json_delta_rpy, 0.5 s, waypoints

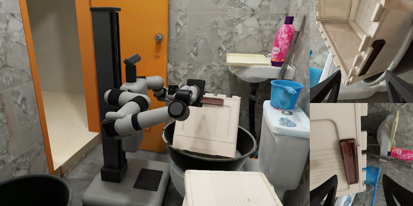R 417 -247 867, 25 90 -36, 5 36 93, 63. L 440 273 638, 17 -98 -13, -32 6 -94, 61. Base. Camera 447 -1255 1189, -21 92 -34, 98 22 0

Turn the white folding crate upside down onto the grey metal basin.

{"right": {"position": {"x": 2.2, "y": 0.8, "z": -4.2}, "rotation": {"roll": -9.5, "pitch": 1.1, "yaw": -0.1}}, "left": {"position": {"x": 15.7, "y": -22.2, "z": -11.5}, "rotation": {"roll": 8.9, "pitch": -7.2, "yaw": 0.0}}, "base": {"forward": -0.1, "left": -0.1, "turn_left": 0.0}}
